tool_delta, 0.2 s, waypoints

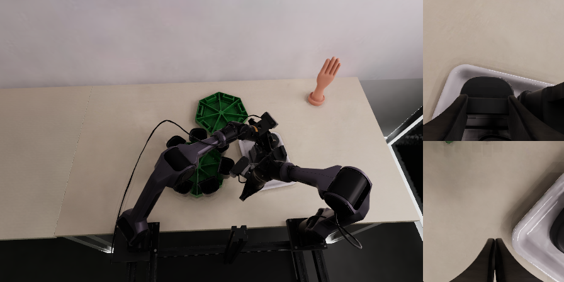R 145 946 343, -9 99 6, 65 1 76, 0. L 233 898 540, 67 69 27, 39 -1 -92, 39. Camera 1010, -1 86 50, 100 1 0

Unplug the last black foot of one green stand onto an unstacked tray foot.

R507499497500500500500 L503500494500499500517
